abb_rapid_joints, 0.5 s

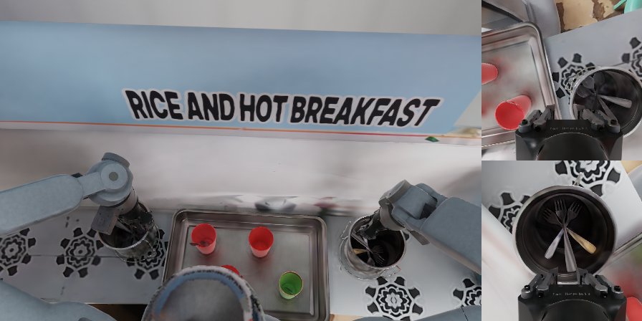R joints -94 -34 26 116 -101 30 20, 370 -359 148, 15 15 -98, -76 65 -2, 30. L joints 104 30 -56 -125 17 -46 50, 330 245 205, 0 -6 -100, 26 97 -6, 30. Camera -30 -46 1232, 49 3 -87, 4 -100 -1
T_ROB_R: MoveAbsJ [-94.5,-34.1,26.4,115.9,-101.1,30.5,19.6], vmax, fine, tool0;
T_ROB_R: g_MoveTo 29.8;
T_ROB_L: MoveAbsJ [103.7,30.1,-56.4,-125.4,17.1,-46.4,49.6], vmax, fine, tool0;
T_ROB_L: g_MoveTo 30.4;

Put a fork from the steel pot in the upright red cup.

T_ROB_R: MoveAbsJ [-106.0,-35.9,29.2,111.9,-113.2,19.7,23.8], vmax, fine, tool0;
T_ROB_R: g_MoveTo 24.7;
T_ROB_L: MoveAbsJ [78.7,31.6,-21.3,-124.4,63.6,-44.3,8.5], vmax, fine, tool0;
T_ROB_L: g_MoveTo 30.9;
